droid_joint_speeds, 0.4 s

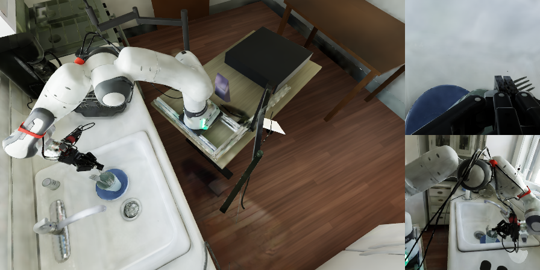R joints -21 55 -5 -73 33 76 -15, 533 -95 37, -45 73 -52, 47 69 55, 5. Camera 408 464 904, -34 -34 -87, -71 71 0

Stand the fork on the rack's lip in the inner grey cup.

[0.00, 0.00, 0.00, 0.00, 0.00, 0.00, 0.00, 0.97]
